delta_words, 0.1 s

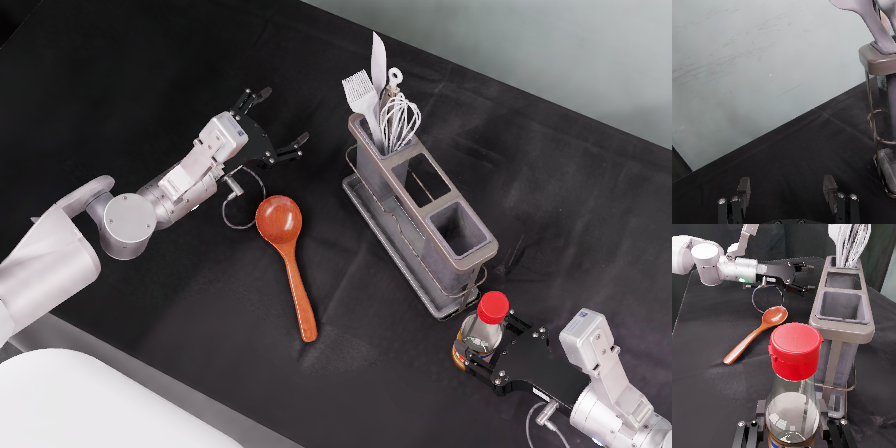R 165 906 311, -70 31 64, 68 1 73, 47. L -73 926 618, 69 14 71, 64 33 -69, 71. Camera 1003, 0 89 45, 100 0 0

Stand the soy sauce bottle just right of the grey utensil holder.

R right 37 up 3 away 32 tipaway 1 cw 3 close 18
